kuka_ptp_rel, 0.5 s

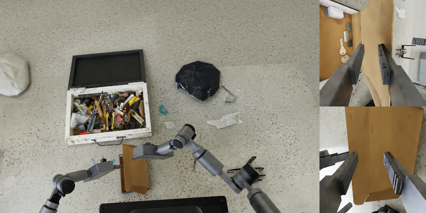R joints 144 -101 -134 -61 52 79 44, 372 107 222, 6 58 -81, 7 -81 -58, 33. L joints -76 -71 110 -119 -50 60 -30, 355 185 173, 31 -74 -59, 5 -61 79, 18. Camera 15 8 1428, 46 -1 -89, -5 -100 -1

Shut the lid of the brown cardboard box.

R: GRIP(31.9)
L: PTP_REL {A1 1.11, A2 2.09, A3 -2.46, A4 3.87, A5 -5.50, A6 -2.46, A7 5.96}
L: GRIP(17.9)
